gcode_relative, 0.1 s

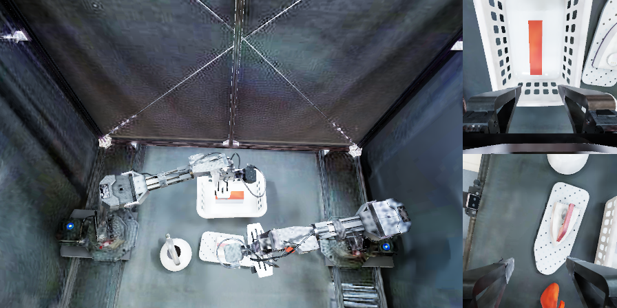R -93 -64 254, -5 25 -97, 98 22 0, 61. L 155 37 201, 0 1 -100, -100 -5 0, 49. Camera -222 23 1245, 44 -2 -90, 3 -100 3

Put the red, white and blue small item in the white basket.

T1 G91 G1 X0.0 Y0.0 Z0.0 A0.0 B0.0 C0.0 S61.8
T2 G91 G1 X0.4 Y-0.1 Z-0.1 A0.0 B0.0 C0.0 S49.7
